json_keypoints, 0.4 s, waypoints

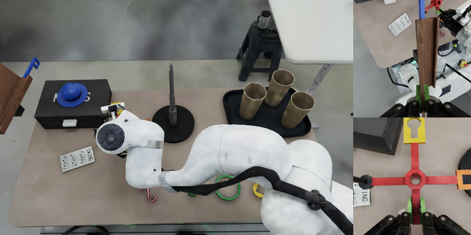R 467 196 107, 46 12 -88, 25 -97 0, 15. L 435 502 471, -30 -39 -87, -9 -90 44, 6. Camera -1 -8 982, 54 0 -84, -2 -100 -1
{"right": {"points": [411.6, 181.4, 212.5, 462.4, 212.5, 106.9, 471.2, 179.0, 106.9]}, "left": {"points": [471.1, 548.9, 575.4, 433.4, 490.3, 476.8, 435.8, 513.7, 465.4]}}

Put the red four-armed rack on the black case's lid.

{"right": {"points": [415.0, 189.7, 184.7, 469.5, 214.6, 80.3, 474.6, 195.3, 80.2]}, "left": {"points": [471.1, 548.8, 575.4, 433.6, 492.9, 475.6, 435.5, 510.8, 466.9]}}
